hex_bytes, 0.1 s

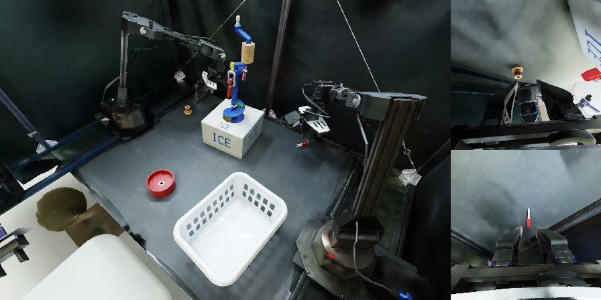R 331 612 634, -1 100 0, -25 0 97, 24. L -129 565 849, -48 86 -19, 20 -10 -97, 42. Camera 654, 0 73 68, 100 0 0

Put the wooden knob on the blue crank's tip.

8008008008008008009C87FD7D383F8187B67D34DB
